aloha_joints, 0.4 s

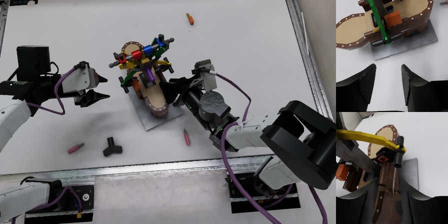R joints 43 92 20 67 12 29, 310 -44 115, 86 51 -8, 42 -77 -48, 36. L joints -8 78 50 -26 56 62, 290 139 147, 21 -87 -45, -97 -13 -21, 44. Camera -30 -28 804, 33 -1 -94, -7 -100 -1
[-0.137, 1.363, 0.874, -0.452, 0.976, 1.085, 0.51, 0.742, 1.610, 0.357, 1.176, 0.207, 0.512, 0.42]

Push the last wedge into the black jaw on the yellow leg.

[-0.137, 1.363, 0.874, -0.452, 0.976, 1.085, 0.51, 0.751, 1.527, 0.298, 1.226, 0.332, 0.497, 0.42]
